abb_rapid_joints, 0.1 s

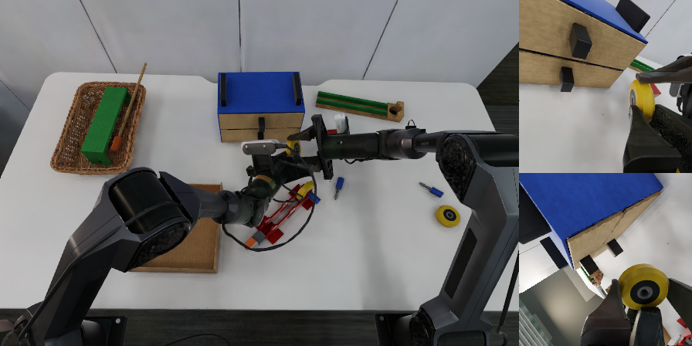R joints 2 125 -65 88 52 -25, 417 -113 87, 28 82 -50, -56 -29 -78, 58. L joints -53 133 -68 -30 -42 -17, 393 -95 92, 79 -49 -38, -27 -82 50, 21. Camera 0 10 733, 47 -4 -88, -2 -100 3
T_ROB_R: MoveAbsJ [2.0,124.8,-64.6,87.7,52.5,-25.4], vmax, fine, tool0;
T_ROB_R: g_MoveTo 57.7;
T_ROB_L: MoveAbsJ [-53.0,132.8,-67.7,-29.5,-42.2,-17.0], vmax, fine, tool0;
T_ROB_L: g_MoveTo 20.8;

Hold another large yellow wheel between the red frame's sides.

T_ROB_R: MoveAbsJ [2.0,124.9,-64.6,87.7,52.7,-25.6], vmax, fine, tool0;
T_ROB_R: g_MoveTo 16.6;
T_ROB_L: MoveAbsJ [-52.7,132.6,-67.9,-29.3,-41.9,-17.0], vmax, fine, tool0;
T_ROB_L: g_MoveTo 0.0;
